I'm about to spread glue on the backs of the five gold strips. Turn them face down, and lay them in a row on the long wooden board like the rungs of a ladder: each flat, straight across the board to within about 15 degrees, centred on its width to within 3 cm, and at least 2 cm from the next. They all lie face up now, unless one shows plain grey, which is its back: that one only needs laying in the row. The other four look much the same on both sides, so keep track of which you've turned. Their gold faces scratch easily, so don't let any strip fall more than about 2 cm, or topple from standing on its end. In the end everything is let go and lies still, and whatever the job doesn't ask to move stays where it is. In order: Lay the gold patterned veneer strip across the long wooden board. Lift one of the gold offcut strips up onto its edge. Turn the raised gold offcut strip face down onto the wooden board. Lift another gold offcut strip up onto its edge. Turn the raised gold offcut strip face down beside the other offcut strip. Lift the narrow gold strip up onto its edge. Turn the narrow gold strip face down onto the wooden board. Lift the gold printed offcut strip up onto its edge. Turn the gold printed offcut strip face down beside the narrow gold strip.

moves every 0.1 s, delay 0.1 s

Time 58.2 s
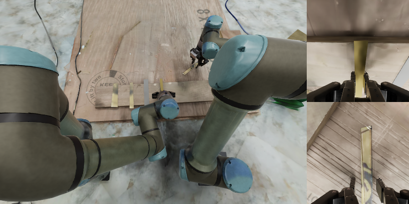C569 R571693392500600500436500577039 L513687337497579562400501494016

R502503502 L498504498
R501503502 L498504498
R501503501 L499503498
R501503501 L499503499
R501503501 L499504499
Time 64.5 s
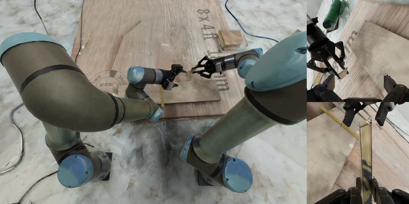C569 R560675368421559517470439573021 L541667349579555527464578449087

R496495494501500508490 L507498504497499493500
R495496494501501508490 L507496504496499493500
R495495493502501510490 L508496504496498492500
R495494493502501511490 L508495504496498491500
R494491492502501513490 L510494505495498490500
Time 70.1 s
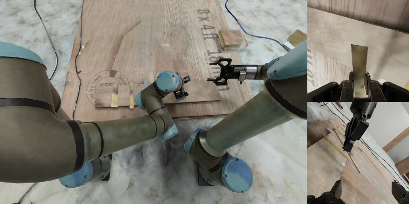C569 R573661356406527521492423564087 L538672343533584543413545479021

R511495499501499498500 L499510494510504520490
R511495499501499497500 L499511494509504520490
R511495499502499497500 L499512494509504521490
R511495499502500497500 L498512494509504521490
R511495499502500497500 L499513494510504521490
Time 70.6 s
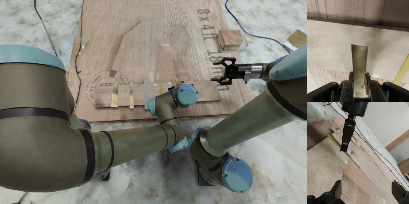C569 R578659355407530520488423563087 L537677340506583556401514490021

R511495499501500497500 L499513493506503513490
R512495499501499497500 L499514493503502505490
R511495499501499497500 L498515493
R511495499502499497500 L498516493
R510494499502500497500 L498515494
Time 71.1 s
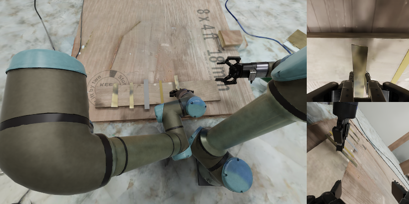C569 R583657354408534519484423561087 L537683337496579562400500494021

R511494499502500497500 L497515494
R511494499 L498512496
R512494499501499497500 L499509498
R512493499502499497500 L500504499500500500525
R512493498502499497500 L500501499500500500525
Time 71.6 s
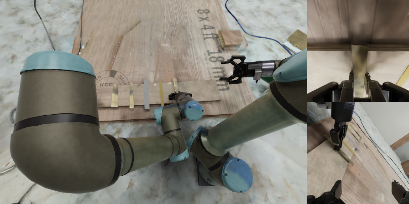C569 R588655353409537519481422560087 L536689336496579562400500494021

R512492499 L500499499500500500540
R511492499501500498500 L500499500500500500533
R509494499 L500498500500500500521
R510493499501500497500 L500493500500500500534
R512491499501499497500 L500487500500500500526
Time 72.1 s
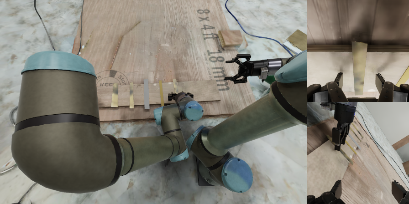C569 R592652352410540519478422558087 L536689336496579562400500494062

R513488499502499497500 L501484500500500500525
R512488498502500497500 L501484500500500500513
R511487498502500497500 L500484500
R510486499501500497500 L500484500
R506490500 L500489500
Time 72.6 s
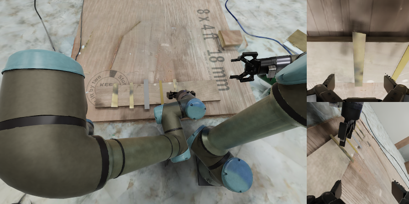C569 R597648351412543519474422556087 L536682336496579562400500494087

R503495500 L501495500
hold
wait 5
L496495501
L485482503
L469463507499500500500
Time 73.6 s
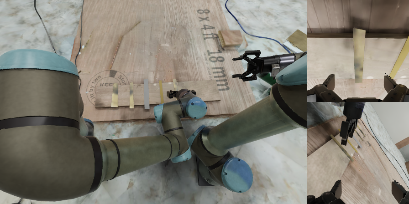C569 R598646351412544519473422556087 L535679336496579562400500494087

L451447509498500500500
L436437508
L423434504498500500500
L414436500498501500500
L410443495497501500500
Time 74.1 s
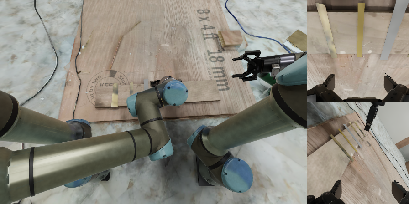C569 R598646351412544519473422556087 L509653338496580560400500495087

L410452490
L417463486
L428473485499501500500
L445483487
L465491491
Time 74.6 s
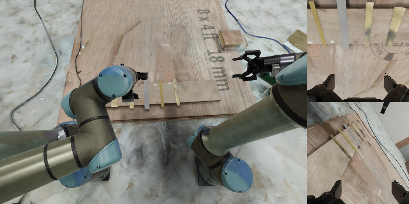C569 R598646351412544519473422556087 L472634333497582558400500496087

L484498496
L496500499
L499501500
hold
hold
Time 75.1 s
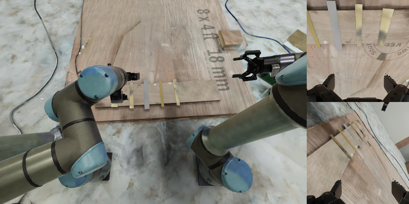C569 R598646351412544519473422556087 L466632332497582558400499496087

hold
hold
hold
hold
hold
